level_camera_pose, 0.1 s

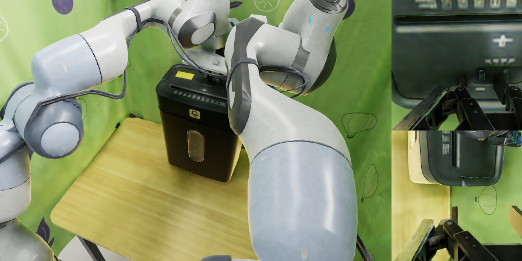R 186 485 653, -8 85 51, 32 -47 82, 66. L 67 594 805, 9 97 20, -92 0 39, 39. Camera 1001, 0 72 69, 100 0 0
R546621413492585551532453582066 L517649451509597520408500539039

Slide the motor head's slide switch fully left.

R546621413493585551532453582066 L517648451509598520408500539000
